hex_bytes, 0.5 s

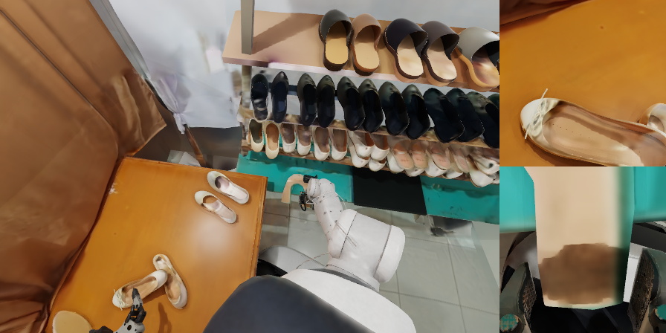R 304 1094 283, 1 100 2, 98 -1 -20, 65. L -398 743 -122, -72 24 65, 66 -2 75, 120. Camera 953, 0 91 42, 100 0 0

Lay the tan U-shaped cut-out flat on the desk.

80480B7FB7F7802802DF2800800800800800800000
